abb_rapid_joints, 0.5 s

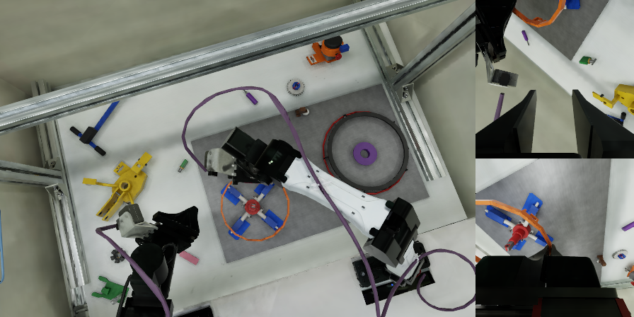R joints 40 125 110 -62 -9 -30, 342 -8 98, 10 26 -96, 95 -32 1, 4. L joints -19 55 44 -24 0 -49, 280 180 201, 79 -28 -55, -18 75 -64, 43. Camera 233 70 956, 18 -5 -98, -28 -96 0
T_ROB_R: MoveAbsJ [40.0,124.6,110.4,-61.6,-8.6,-30.3], vmax, fine, tool0;
T_ROB_R: g_MoveTo 4.2;
T_ROB_L: MoveAbsJ [-19.5,54.9,44.3,-23.9,0.4,-49.5], vmax, fine, tool0;
T_ROB_L: g_MoveTo 43.0;

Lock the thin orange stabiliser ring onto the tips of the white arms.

T_ROB_R: MoveAbsJ [40.3,127.8,106.0,-55.2,-8.6,-29.4], vmax, fine, tool0;
T_ROB_R: g_MoveTo 0.0;
T_ROB_L: MoveAbsJ [-19.6,54.9,44.3,-24.3,0.3,-49.6], vmax, fine, tool0;
T_ROB_L: g_MoveTo 42.6;
